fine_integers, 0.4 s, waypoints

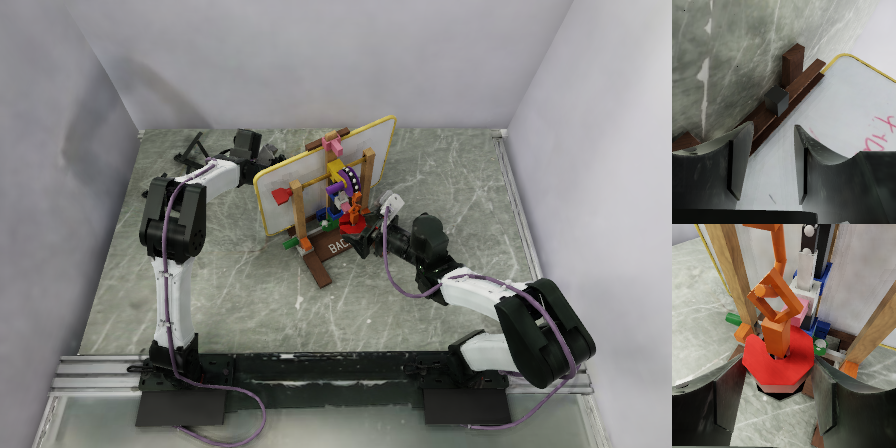R 296 -70 157, 60 79 -12, 79 -61 -1, 60. L 449 58 75, 24 -76 -61, 32 -53 79, 39. Camera -180 -11 963, 51 -2 -86, -1 -100 1
29581,-7028,15691,-17893,-8758,-15806,6010,44898,5819,7480,21684,5034,878,3939

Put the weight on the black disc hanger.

29965,-6978,16243,-17198,-8697,-16559,1902,44903,5810,7492,21685,5031,880,4008
